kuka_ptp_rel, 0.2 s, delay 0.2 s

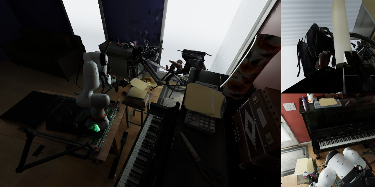R joints 105 30 -1 -132 -99 103 73, 544 -116 138, 42 -89 -18, -5 17 -98, 4. Camera -556 -518 1102, 69 17 -70, 23 -97 0

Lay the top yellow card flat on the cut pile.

PTP_REL {A1 -0.54, A2 -0.09, A3 0.53, A4 0.00, A5 -0.14, A6 -0.21, A7 -0.08}
GRIP(0.0)
